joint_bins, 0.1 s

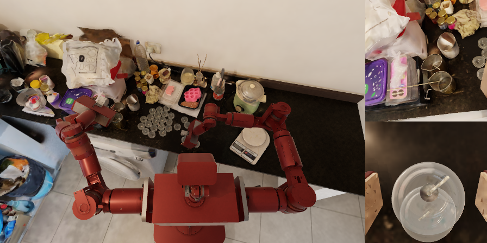R joints -3 92 4 -82 82 69 9, 366 29 48, 12 41 -91, 96 -26 1, 58. L joints -23 69 -55 -116 -79 139 -45, 387 377 400, 78 1 -63, -33 -85 -41, 74. Camera -110 32 1137, 48 1 -88, -1 -100 -1

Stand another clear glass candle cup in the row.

128 128 128 128 128 128 128 200 128 128 128 128 128 128 128 255
